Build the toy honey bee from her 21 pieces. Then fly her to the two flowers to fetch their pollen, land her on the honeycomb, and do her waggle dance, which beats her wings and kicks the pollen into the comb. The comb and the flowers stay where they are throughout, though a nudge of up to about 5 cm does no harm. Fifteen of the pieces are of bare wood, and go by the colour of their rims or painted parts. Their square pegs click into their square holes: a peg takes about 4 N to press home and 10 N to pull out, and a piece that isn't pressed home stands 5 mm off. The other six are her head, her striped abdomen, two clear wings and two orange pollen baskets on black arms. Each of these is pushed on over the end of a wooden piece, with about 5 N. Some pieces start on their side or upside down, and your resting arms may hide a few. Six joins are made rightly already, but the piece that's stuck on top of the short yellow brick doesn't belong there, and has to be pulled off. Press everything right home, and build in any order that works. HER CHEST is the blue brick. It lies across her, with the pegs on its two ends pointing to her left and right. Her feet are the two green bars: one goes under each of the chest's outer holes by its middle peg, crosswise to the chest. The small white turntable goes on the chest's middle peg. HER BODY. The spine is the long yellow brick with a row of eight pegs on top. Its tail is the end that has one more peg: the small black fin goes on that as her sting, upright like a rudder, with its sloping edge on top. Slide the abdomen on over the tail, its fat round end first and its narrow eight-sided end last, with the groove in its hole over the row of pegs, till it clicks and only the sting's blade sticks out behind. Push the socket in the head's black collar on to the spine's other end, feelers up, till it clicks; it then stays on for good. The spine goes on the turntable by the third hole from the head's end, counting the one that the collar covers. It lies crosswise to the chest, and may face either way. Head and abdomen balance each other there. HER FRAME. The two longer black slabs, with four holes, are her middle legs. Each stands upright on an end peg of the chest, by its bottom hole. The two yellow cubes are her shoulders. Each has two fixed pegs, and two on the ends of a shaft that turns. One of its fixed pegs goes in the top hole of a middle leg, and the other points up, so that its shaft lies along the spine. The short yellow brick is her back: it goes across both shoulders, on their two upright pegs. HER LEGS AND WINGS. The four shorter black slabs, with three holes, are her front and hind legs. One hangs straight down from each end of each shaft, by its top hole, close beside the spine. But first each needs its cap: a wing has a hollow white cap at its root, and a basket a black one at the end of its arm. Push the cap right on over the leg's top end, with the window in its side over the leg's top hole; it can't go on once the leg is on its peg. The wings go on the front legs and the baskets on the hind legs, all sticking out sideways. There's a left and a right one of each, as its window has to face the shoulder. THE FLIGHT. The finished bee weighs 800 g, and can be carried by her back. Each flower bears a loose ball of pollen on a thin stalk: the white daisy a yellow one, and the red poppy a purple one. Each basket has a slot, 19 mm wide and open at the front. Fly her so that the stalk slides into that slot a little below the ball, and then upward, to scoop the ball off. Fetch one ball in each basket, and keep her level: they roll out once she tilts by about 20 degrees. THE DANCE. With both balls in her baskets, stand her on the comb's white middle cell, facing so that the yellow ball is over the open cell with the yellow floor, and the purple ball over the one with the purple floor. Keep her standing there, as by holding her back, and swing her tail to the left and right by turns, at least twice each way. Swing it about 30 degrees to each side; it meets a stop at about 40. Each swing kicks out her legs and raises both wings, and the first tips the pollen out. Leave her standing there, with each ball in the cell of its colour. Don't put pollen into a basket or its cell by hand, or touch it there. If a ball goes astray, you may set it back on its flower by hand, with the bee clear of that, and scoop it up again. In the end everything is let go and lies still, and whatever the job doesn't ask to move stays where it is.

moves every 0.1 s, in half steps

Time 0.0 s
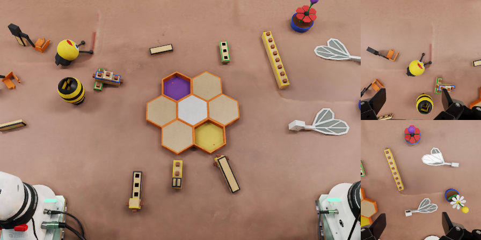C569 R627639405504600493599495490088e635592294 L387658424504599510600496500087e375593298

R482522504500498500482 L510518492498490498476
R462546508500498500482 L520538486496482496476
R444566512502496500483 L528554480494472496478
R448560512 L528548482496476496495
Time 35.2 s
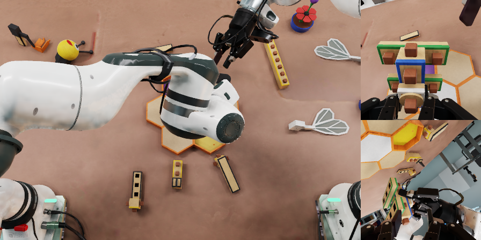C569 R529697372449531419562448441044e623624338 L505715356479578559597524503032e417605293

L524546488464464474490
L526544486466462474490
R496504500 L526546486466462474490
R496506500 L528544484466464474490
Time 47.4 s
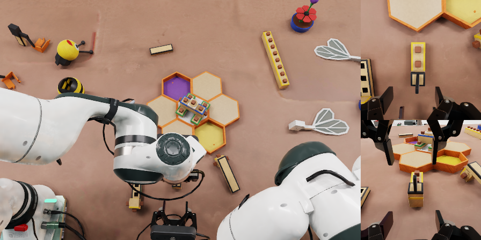C569 R493748275505550586600499495070e565633264 L493735289500600500600500494069e401595286

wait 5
R500506514498502504500 L500512504498500502500
R500510532496502504500 L500526508494502504500
R500516546 L500542506494502504500
R500520554 L504552504
R498514540 L508542500
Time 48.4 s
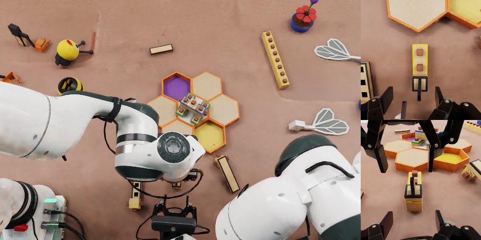C569 R494752281507553584600499492070e565633267 L492740291499600499600501493069e404597289

R496512534 L508540496
R494510526504496504500 L510534494
R490508524504494506500e502498492 L510528496
R488508526504494506500e502498492 L512524496
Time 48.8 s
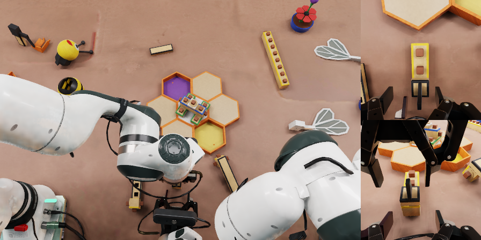C569 R495754284508554584600499491070e565633269 L492745290498600498600502493069e407599292

R488506526506494504500 L512522498
R490502522506494504500 L512520498
R488500514506494504500 L512516500
R488500514506494504500 L510518498
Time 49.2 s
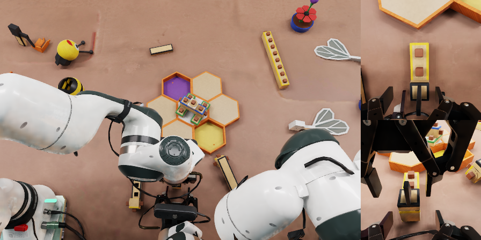C569 R495756287508554583600499491070e565633269 L492748290498600498600502492069e409601293

R486500516506494504500 L510518500
R486498514506494504500 L510514500
R486498510506494504500 L510508500
R486496506506492504500e502500484 L512502500
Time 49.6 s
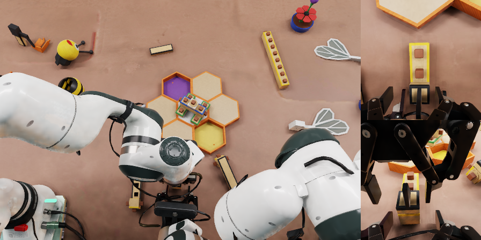C569 R495757289508554583600499491070e565633269 L492750290498600497600502493069e410601294

R486496504506492504500e502500484 L512500500
R486494504506494504500 L510498500
R488492502508494504500 L510500500
R488492500506494504500 L508500500
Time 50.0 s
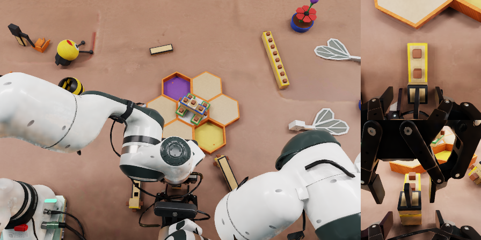C569 R495757289506553584600500492070e565633268 L493750290499600498600501493069e411602295

R490494500504496502500 L504502500
R494496502 L502502500
R498498504
hold
